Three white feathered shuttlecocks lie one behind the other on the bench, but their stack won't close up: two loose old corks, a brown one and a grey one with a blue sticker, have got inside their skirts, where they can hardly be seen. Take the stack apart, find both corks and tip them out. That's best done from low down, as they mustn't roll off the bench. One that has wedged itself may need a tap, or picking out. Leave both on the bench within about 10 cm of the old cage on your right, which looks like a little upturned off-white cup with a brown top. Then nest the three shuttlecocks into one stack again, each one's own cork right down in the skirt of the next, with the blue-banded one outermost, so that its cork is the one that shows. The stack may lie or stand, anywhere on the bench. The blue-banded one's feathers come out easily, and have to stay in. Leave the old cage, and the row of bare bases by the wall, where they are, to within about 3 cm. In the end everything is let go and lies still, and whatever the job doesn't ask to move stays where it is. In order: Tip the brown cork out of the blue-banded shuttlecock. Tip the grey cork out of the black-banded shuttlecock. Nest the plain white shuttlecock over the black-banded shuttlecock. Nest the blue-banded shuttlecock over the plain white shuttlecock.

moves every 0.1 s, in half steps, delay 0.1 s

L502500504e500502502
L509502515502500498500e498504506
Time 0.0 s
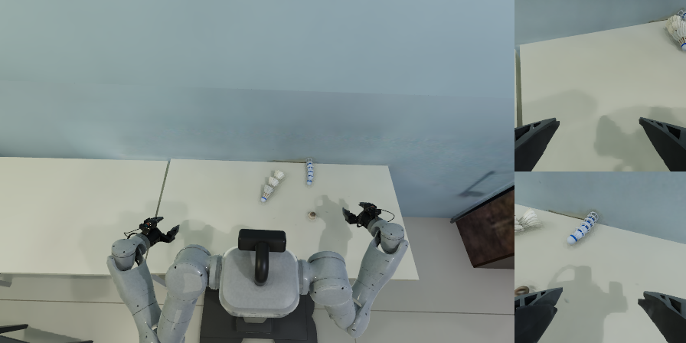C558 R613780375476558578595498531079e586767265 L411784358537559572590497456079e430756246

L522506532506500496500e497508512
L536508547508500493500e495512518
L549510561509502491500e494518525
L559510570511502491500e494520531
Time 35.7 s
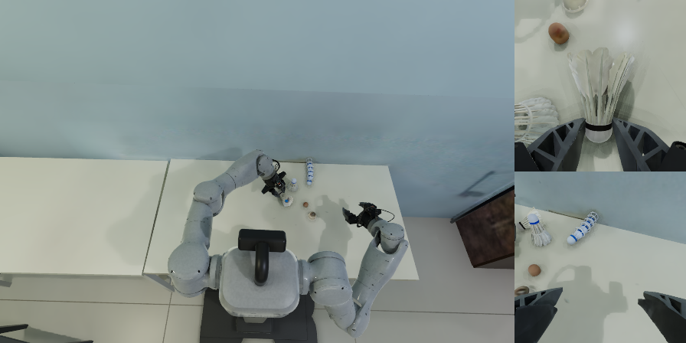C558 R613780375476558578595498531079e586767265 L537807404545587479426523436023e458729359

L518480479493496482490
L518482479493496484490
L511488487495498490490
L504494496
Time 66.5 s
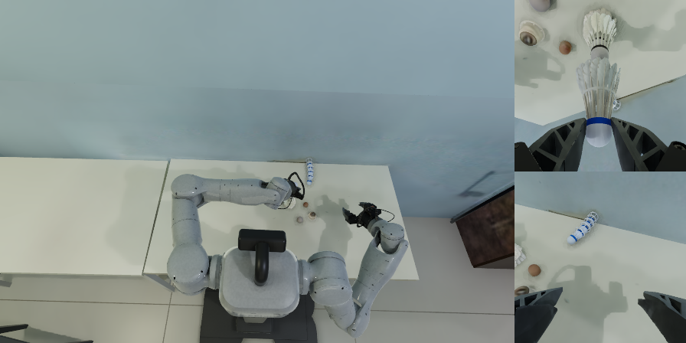C558 R613780375476558578595498531079e586767265 L548767394541575552422499562022e442719360

L498532500
L500534500
L500534500
L500534498
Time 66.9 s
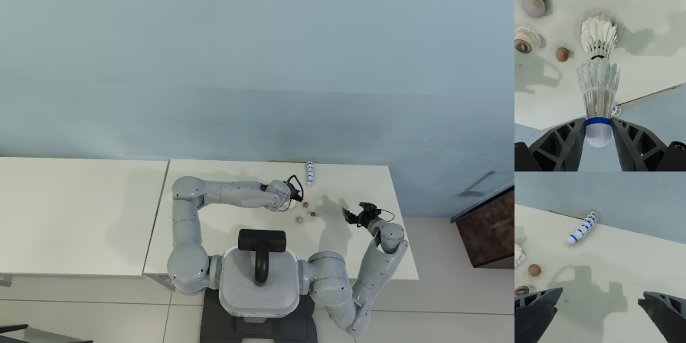C558 R613780375476558578595498531079e586767265 L548773395540575552421499562022e442722360

L500530498
L500532498
L500532500
L500534498
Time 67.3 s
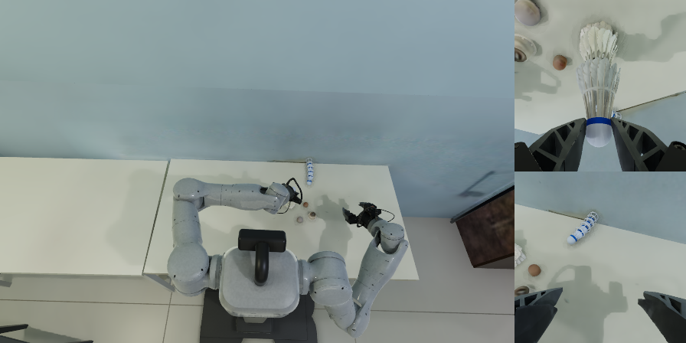C558 R613780375476558578595498531079e586767265 L547779395540575552421499562022e442724359

L502532498
L502530498
L502526498
L502522498
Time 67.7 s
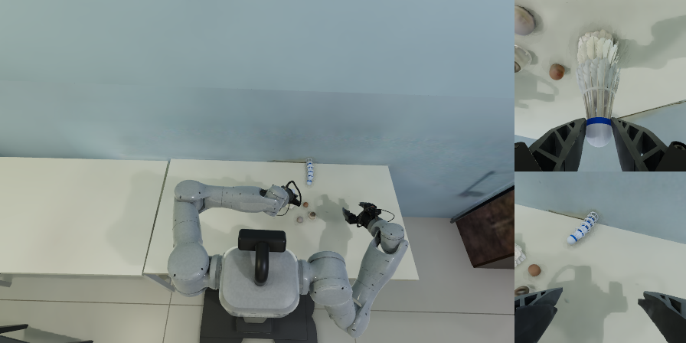C558 R613780375476558578595498531079e586767265 L547784395540575552421499562022e442726358

L502518496
L502516498
L500518498
L498518496
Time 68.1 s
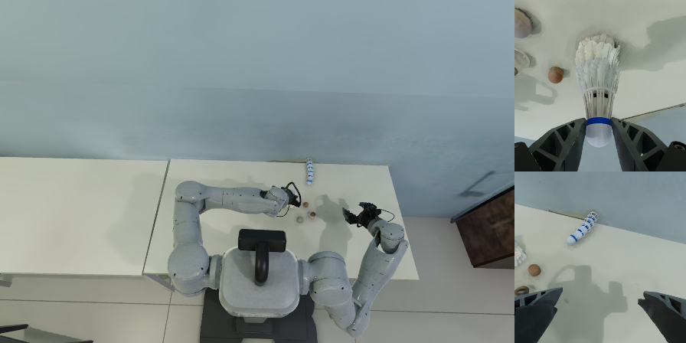C558 R613780375476558578595498531079e586767265 L548786395541575553421500562022e442727358

L498518496
L498516494
L496516494
L496514494
L496510494498500502526
